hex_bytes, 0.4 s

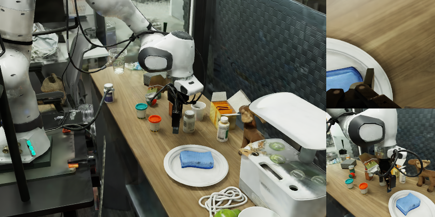R 56 658 1018, -2 100 2, 11 -2 99, 75. Camera 745, 1 50 87, 100 -1 0

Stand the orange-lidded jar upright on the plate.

9FEA167DB7F97FF7F8185
